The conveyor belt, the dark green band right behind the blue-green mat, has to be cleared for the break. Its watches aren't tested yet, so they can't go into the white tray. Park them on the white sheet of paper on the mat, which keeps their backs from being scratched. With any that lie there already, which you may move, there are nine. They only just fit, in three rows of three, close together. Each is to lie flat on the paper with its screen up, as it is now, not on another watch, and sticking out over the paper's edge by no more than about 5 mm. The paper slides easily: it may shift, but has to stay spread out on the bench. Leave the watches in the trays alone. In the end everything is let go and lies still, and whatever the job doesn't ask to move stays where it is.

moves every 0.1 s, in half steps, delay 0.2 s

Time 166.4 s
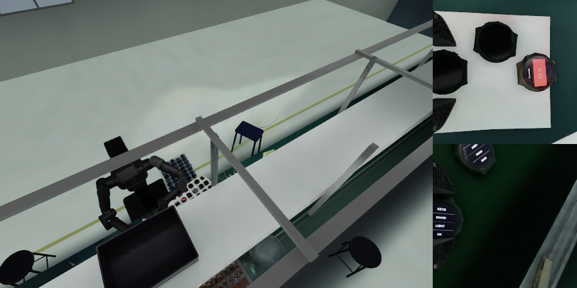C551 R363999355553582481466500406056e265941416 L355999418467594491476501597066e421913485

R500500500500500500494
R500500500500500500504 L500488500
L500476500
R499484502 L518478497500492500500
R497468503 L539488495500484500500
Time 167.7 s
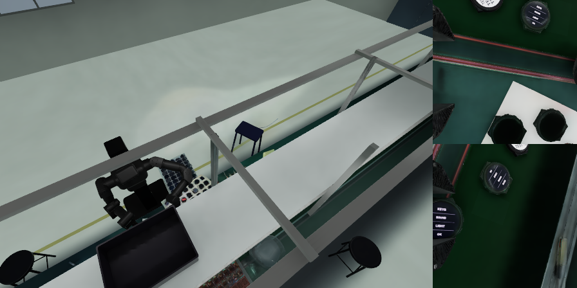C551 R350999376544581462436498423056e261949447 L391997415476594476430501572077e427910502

R427510623504546501500 L637500487500444500500
R432510628504544501500 L641502489500444500500
R436514629504542499500 L634518489500444500500
R465512586504522499500e453464553 L579518494500466500500e488520492
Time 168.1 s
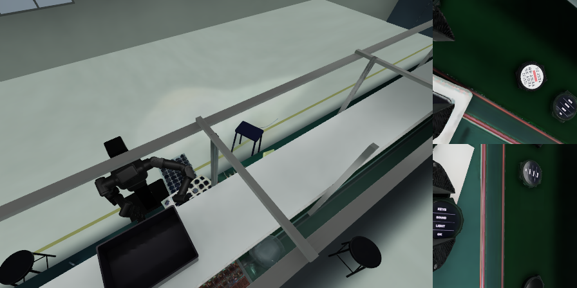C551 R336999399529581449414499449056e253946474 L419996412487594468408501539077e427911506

R489510538504504501500e471492498 L520510502501490502500e492512498
Re482506474 L494500498e498504499
Re486508475 Le500500500
Re488506476 Le499500502
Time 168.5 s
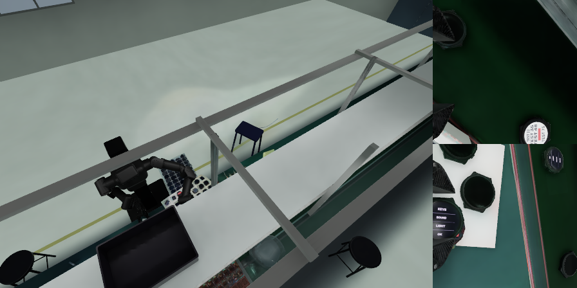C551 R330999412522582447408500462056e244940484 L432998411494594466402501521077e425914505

Re488506476 Le499500502
Re486506471 Le499500502
Re484506468 Le499500502
Re485506466 Le499500502
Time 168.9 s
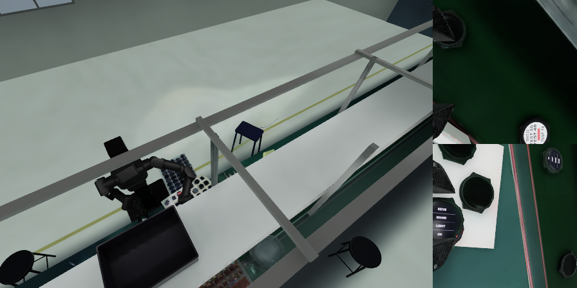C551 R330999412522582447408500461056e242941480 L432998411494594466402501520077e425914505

Re485506466 Le499500502
R475504545502518501500 L554518495500478500500
R475504545502518501500e473486507 L554518495500478500500e493510488
R478512562506512500500e470486502 L561526499500476500500
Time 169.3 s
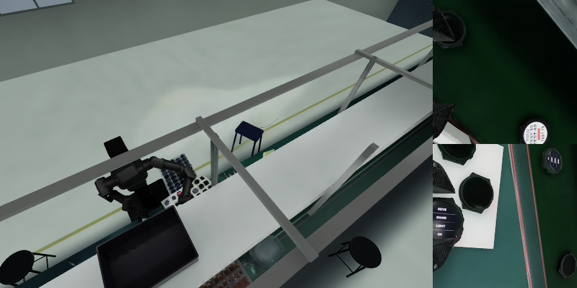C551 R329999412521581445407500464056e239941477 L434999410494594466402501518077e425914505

R483504522500508500500 L533518493498486499500
R490508520 L516510501500492500500
R492506506
R493504504
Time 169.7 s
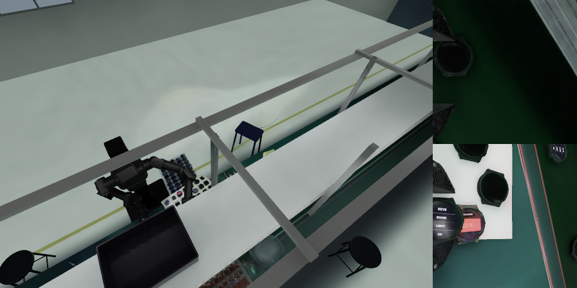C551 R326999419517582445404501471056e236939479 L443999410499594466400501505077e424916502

R493504504
R494504505
R497502503
hold
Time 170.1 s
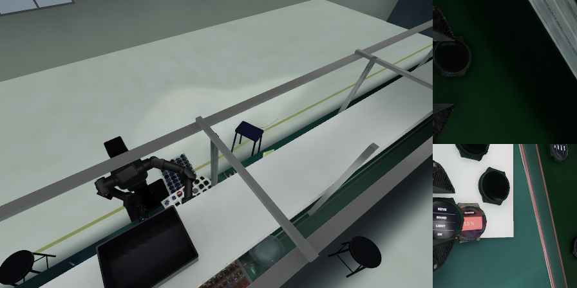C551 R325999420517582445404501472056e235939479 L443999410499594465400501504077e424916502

hold
hold
hold
hold
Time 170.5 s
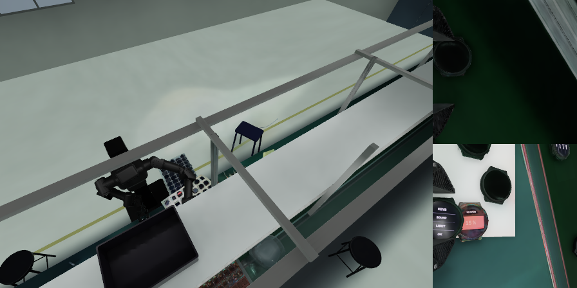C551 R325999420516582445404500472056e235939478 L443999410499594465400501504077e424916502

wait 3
R502504492499502502500 L507500498
R504508485499506502500 L512500495500498500500
R504504493500478500500 L522502488500494500500
R501502504502450501500e432492418 L528504483500492500500
R487500515498462501500e437486438 L522516488
R486498525496484501500 L512526493
